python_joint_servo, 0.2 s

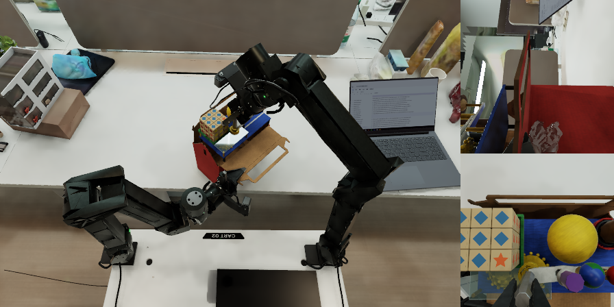R joints 46 101 126 -81 2 0, 285 -20 326, 39 38 -84, 71 -71 1, 12. L joints -72 93 21 73 -28 91, 200 -42 166, 72 -70 1, 0 -2 -100, 3. Camera -177 4 869, 53 -1 -85, 0 -100 2
right.servo_j([0.807, 1.757, 2.201, -1.415, 0.030, -0.001])
right.gripper.move(0.012)
left.servo_j([-1.254, 1.616, 0.372, 1.269, -0.492, 1.591])
left.gripper.move(0.003)

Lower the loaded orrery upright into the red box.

right.servo_j([0.808, 1.719, 2.028, -1.260, 0.040, 0.001])
right.gripper.move(0.000)
left.gripper.move(0.000)
